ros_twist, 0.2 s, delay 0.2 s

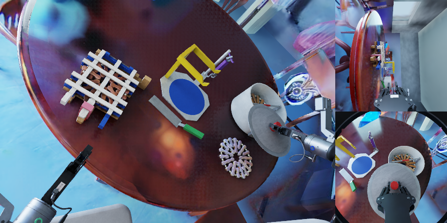R 325 -593 184, 65 -14 -75, -21 -98 0, 27. L 306 71 122, 74 -67 0, 0 1 100, 18. Camera 136 197 697, 38 -51 -77, -22 -86 46

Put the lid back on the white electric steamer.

right_twist: {linear: {x: 0.112, y: -0.099, z: -0.004}, angular: {x: 0.00, y: 0.00, z: 0.00}}
right_gripper: {position: 0.000}
left_twist: {linear: {x: 0.000, y: 0.000, z: 0.000}, angular: {x: 0.00, y: 0.00, z: 0.00}}
left_gripper: {position: 0.019}
